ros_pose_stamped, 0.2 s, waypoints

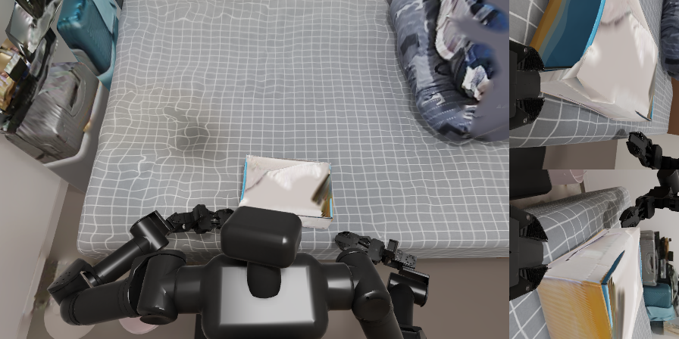R 196 -324 604, 42 87 -27, 90 -44 -1, 0. L 279 91 627, 21 -85 -48, -97 -24 0, 0. Camera -35 31 1757, 42 -2 -91, -2 -100 2
right_pose: {position: {x: 0.1955, y: -0.3243, z: 0.6044}, orientation: {x: -0.678, y: -0.418, z: -0.511, w: 0.324}}
right_gripper: {position: 0.0000}
left_pose: {position: {x: 0.2785, y: 0.0910, z: 0.6274}, orientation: {x: 0.677, y: -0.531, z: 0.402, w: 0.312}}
left_gripper: {position: 0.0000}

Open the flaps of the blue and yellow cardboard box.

right_pose: {position: {x: 0.1956, y: -0.3244, z: 0.6043}, orientation: {x: -0.678, y: -0.418, z: -0.510, w: 0.324}}
right_gripper: {position: 0.0004}
left_pose: {position: {x: 0.2749, y: 0.0760, z: 0.6422}, orientation: {x: 0.689, y: -0.521, z: 0.388, w: 0.322}}
